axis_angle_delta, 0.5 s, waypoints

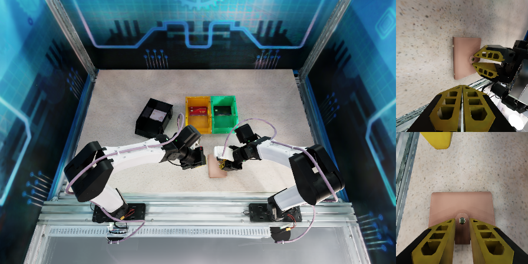R 199 -104 31, -1 62 -79, 100 3 1, 20. L 178 -22 84, 3 -57 -82, 6 -82 57, 0. Camera -172 2 942, 50 0 -87, 0 -100 1

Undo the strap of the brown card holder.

right position: -0.7 -0.2 0.3; rotation: -0.78 0.19 0.59 1.0; gripper: 0.0
left position: -0.3 0.2 0.4; rotation: -0.41 0.21 -0.89 1.4
